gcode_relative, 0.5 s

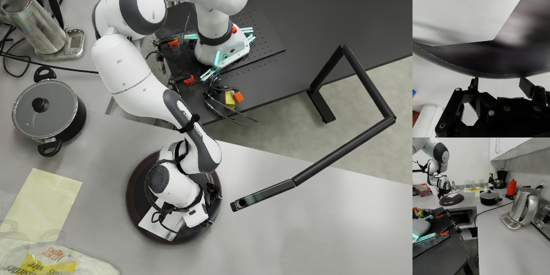R 596 -235 42, 35 35 -87, -71 70 0, 81. Camera 639 -290 1005, -30 13 -95, 38 92 0

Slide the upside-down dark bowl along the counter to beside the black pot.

G91 G1 X-43.7 Y-37.8 Z0.3 A-2.1 B2.0 C-0.3 S81.1
